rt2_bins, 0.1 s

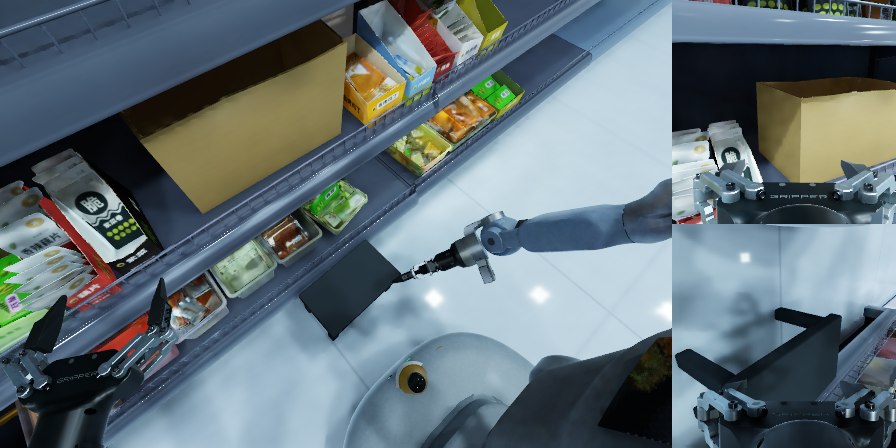R 334 -166 -324, 36 73 -59, 1 63 78, 100. L 468 275 196, 86 -46 -21, -47 -88 -1, 103. Camera 231 147 537, 37 -30 -88, -63 -78 0

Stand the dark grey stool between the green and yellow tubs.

0 134 118 130 124 122 125 7 128 128 128 128 128 128 0
